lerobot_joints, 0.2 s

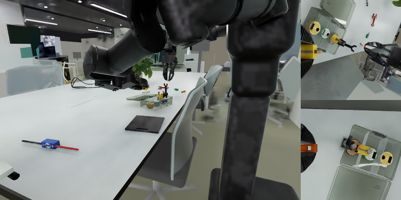R joints -89 -60 89 -127 -34 62 55, 394 -170 137, 0 27 -96, 100 -2 -1, 14. L joints -72 60 -91 -85 65 7 -72, 414 147 148, -25 -90 -35, -92 11 38, 24. Camera 89 833 297, 38 -89 -28, -92 -39 -1
{"right_j1.pos": -88.6, "right_j2.pos": -60.4, "right_j3.pos": 89.3, "right_j4.pos": -127.1, "right_j5.pos": -33.7, "right_j6.pos": 61.5, "right_j7.pos": 55.0, "right_grip.pos": 15, "left_j1.pos": -72.5, "left_j2.pos": 59.6, "left_j3.pos": -90.8, "left_j4.pos": -84.9, "left_j5.pos": 65.3, "left_j6.pos": 7.2, "left_j7.pos": -71.9, "left_grip.pos": 25}

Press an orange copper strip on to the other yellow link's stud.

{"right_j1.pos": -85.2, "right_j2.pos": -58.9, "right_j3.pos": 83.2, "right_j4.pos": -125.4, "right_j5.pos": -37.6, "right_j6.pos": 60.0, "right_j7.pos": 53.2, "right_grip.pos": 0, "left_j1.pos": -74.3, "left_j2.pos": 60.3, "left_j3.pos": -91.4, "left_j4.pos": -86.9, "left_j5.pos": 61.3, "left_j6.pos": 8.9, "left_j7.pos": -69.2, "left_grip.pos": 13}
